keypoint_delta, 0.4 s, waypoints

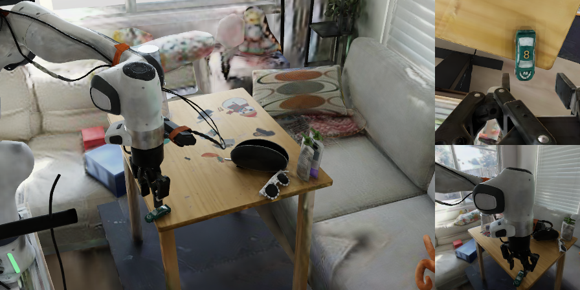R -164 808 978, 0 100 -1, 63 0 -78, 54. Camera 875, 0 56 83, 100 0 0

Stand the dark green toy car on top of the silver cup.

R510554506497499502499501504
